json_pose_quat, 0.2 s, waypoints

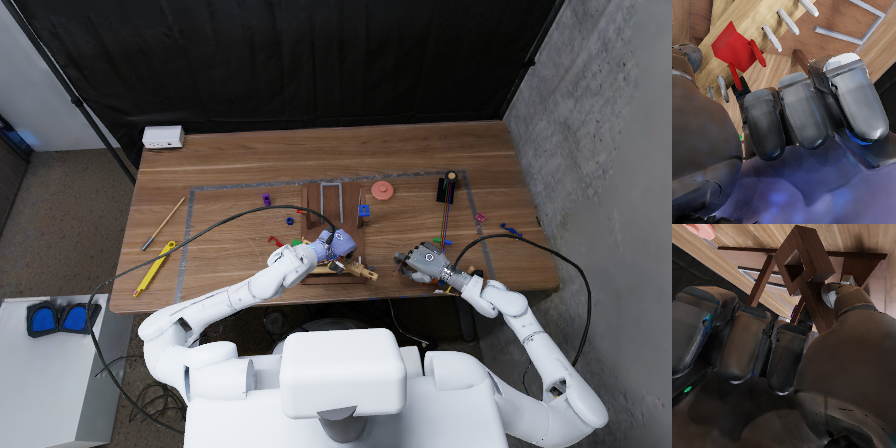R 389 -204 116, 38 35 -86, -76 -41 -51, 8, tips -55 -157 232, -54 -172 233, -27 -148 136, -6 -149 133, 15 -156 127. L 380 -33 171, 1 2 -100, 88 -47 0, 26, tips -53 155 228, -53 190 229, -23 156 128, -4 159 124, 14 165 116. Camera -113 17 1304, 48 -2 -87, -4 -100 0
{"right": {"position": [0.389, -0.204, 0.116], "rotation": [0.256, -0.837, 0.478, -0.082], "gripper": 0.008, "thumb": [-0.055, -0.157, 0.232], "index": [-0.054, -0.172, 0.233], "middle": [-0.027, -0.148, 0.136], "ring": [-0.006, -0.149, 0.133], "little": [0.015, -0.156, 0.127]}, "left": {"position": [0.380, -0.033, 0.171], "rotation": [0.007, -0.857, -0.516, -0.008], "gripper": 0.026, "thumb": [-0.053, 0.155, 0.228], "index": [-0.053, 0.190, 0.229], "middle": [-0.023, 0.156, 0.128], "ring": [-0.004, 0.159, 0.124], "little": [0.014, 0.165, 0.116]}}

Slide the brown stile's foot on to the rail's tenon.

{"right": {"position": [0.378, -0.204, 0.127], "rotation": [0.277, -0.798, 0.534, -0.040], "gripper": 0.000}, "left": {"position": [0.379, -0.034, 0.171], "rotation": [0.003, -0.857, -0.515, -0.011], "gripper": 0.000}}
